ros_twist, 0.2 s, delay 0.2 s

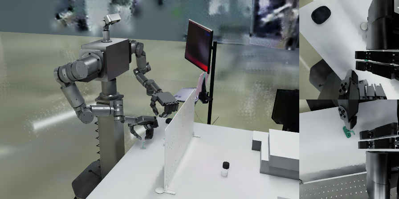R 243 16 66, 26 -36 -90, -87 -48 -6, 35, tips -108 -50 144, -115 -84 143, -93 -103 144, -51 -80 43, -35 -101 42. L 297 203 171, -29 0 -96, 96 4 -29, 21, tips -108 63 136, -102 80 134, -81 99 137, -46 83 42, -29 104 40. Camera 898 -1679 1015, -32 88 -34, 94 34 0

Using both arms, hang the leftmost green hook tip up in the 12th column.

right_twist: {linear: {x: 0.003, y: 0.001, z: -0.016}, angular: {x: -0.01, y: -0.01, z: 0.01}}
right_gripper: {position: 0.033}
right_thumb: {thumb_x: 0.000, thumb_y: 0.000, thumb_z: 0.000}
right_index: {index_x: 0.000, index_y: 0.000, index_z: 0.000}
right_middle: {middle_x: 0.000, middle_y: 0.000, middle_z: 0.000}
right_ring: {ring_x: 0.000, ring_y: 0.000, ring_z: 0.000}
right_little: {little_x: 0.000, little_y: 0.000, little_z: 0.000}
left_twist: {linear: {x: 0.000, y: 0.000, z: 0.000}, angular: {x: 0.00, y: 0.00, z: 0.00}}
left_gripper: {position: 0.019}
left_thumb: {thumb_x: 0.000, thumb_y: 0.000, thumb_z: 0.000}
left_index: {index_x: 0.000, index_y: 0.000, index_z: 0.000}
left_middle: {middle_x: 0.000, middle_y: 0.000, middle_z: 0.000}
left_ring: {ring_x: 0.000, ring_y: 0.000, ring_z: 0.000}
left_little: {little_x: 0.000, little_y: 0.000, little_z: 0.000}
